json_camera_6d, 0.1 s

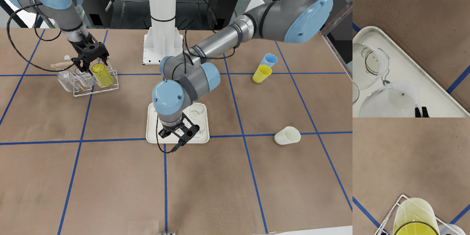R -361 -225 686, -4 41 91, -67 66 -33, 78. L -14 54 639, 2 34 94, -71 67 -23, 5. Camera 704, 5 -41 -91
{"right": {"position": [-0.361, -0.225, 0.686], "rotation": [0.738, 0.629, -0.245, -0.673, 0.663, -0.328], "gripper": 0.078}, "left": {"position": [-0.014, 0.054, 0.639], "rotation": [0.708, 0.659, -0.256, -0.706, 0.670, -0.228], "gripper": 0.005}}

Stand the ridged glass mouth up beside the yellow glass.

{"right": {"position": [-0.362, -0.224, 0.690], "rotation": [0.738, 0.629, -0.245, -0.673, 0.662, -0.329], "gripper": 0.078}, "left": {"position": [-0.015, 0.055, 0.644], "rotation": [0.707, 0.659, -0.257, -0.707, 0.670, -0.228], "gripper": 0.000}}
